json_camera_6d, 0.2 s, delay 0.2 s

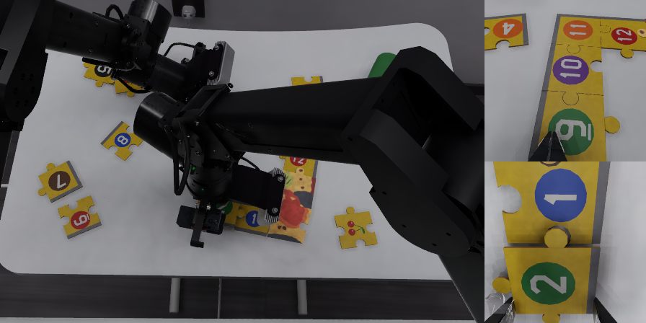R -49 61 734, -5 42 91, -20 89 -42, 52. L -18 -87 811, 83 33 45, -14 90 -41, 0. Camera 711, 2 -42 -91
{"right": {"position": [-0.049, 0.061, 0.734], "rotation": [0.979, 0.200, -0.042, -0.199, 0.887, -0.416], "gripper": 0.052}, "left": {"position": [-0.018, -0.087, 0.811], "rotation": [0.540, -0.273, -0.796, -0.143, 0.903, -0.406], "gripper": 0.000}}

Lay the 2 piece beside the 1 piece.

{"right": {"position": [-0.049, 0.060, 0.732], "rotation": [0.979, 0.201, -0.040, -0.199, 0.888, -0.413], "gripper": 0.041}, "left": {"position": [-0.023, -0.082, 0.821], "rotation": [0.580, -0.269, -0.769, -0.126, 0.903, -0.411], "gripper": 0.000}}
